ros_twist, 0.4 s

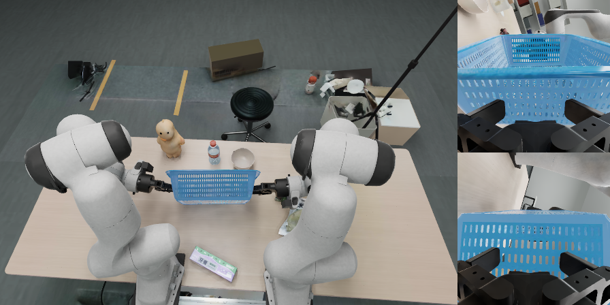R 288 -87 170, -10 99 -6, -28 3 96, 85. L 276 201 176, -11 -99 -10, -30 -7 95, 85. Camera -158 -36 1143, 54 4 -84, 5 -100 -1

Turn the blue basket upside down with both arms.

right_twist: {linear: {x: 0.010, y: 0.005, z: -0.007}, angular: {x: -0.05, y: 0.96, z: -0.46}}
right_gripper: {position: 0.085}
left_twist: {linear: {x: 0.009, y: -0.005, z: -0.006}, angular: {x: 0.01, y: 0.98, z: 0.47}}
left_gripper: {position: 0.085}
